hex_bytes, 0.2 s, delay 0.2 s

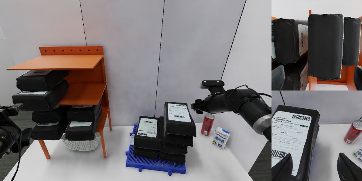R 278 329 490, -1 63 78, 100 -1 2, 55. L -387 293 376, -20 8 98, -2 -100 7, 89. Camera 683, 0 45 89, 100 1 0

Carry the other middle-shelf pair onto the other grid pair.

80080080080080080073881781C9067D37EA805198
